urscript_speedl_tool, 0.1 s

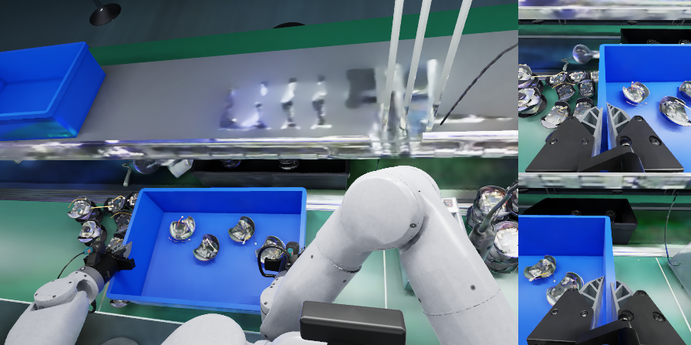R -83 838 298, 12 64 76, 99 -1 -15, 5. L -562 835 336, 10 63 77, 99 -1 -12, 4. Camera 987, -19 83 53, 98 22 0

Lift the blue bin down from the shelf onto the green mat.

speedl(in_tool([-0.018, -0.001, 0.009, 0.00, 0.00, 0.00]), a=5) # right
rq_move(255) # right
speedl(in_tool([-0.018, 0.002, 0.007, 0.00, 0.00, 0.00]), a=5) # left
rq_move(255) # left
